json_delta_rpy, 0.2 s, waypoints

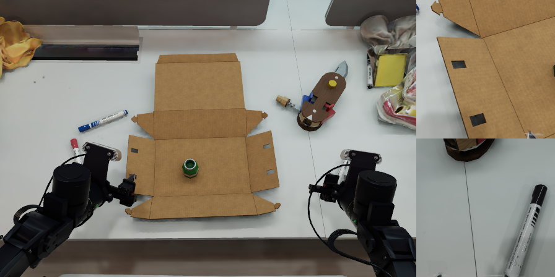R 283 -310 120, 73 -4 -68, -11 -99 -6, 34. L 279 198 129, 72 -25 -65, -31 -95 2, 67. Camera -2 -2 848, 46 -1 -89, 1 -100 1

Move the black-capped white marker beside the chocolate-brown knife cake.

{"right": {"position": {"x": 9.6, "y": -13.3, "z": -5.4}, "rotation": {"roll": 0.5, "pitch": 9.2, "yaw": -4.5}}, "left": {"position": {"x": 9.4, "y": -29.0, "z": -1.9}, "rotation": {"roll": 2.7, "pitch": 8.1, "yaw": -4.4}}}
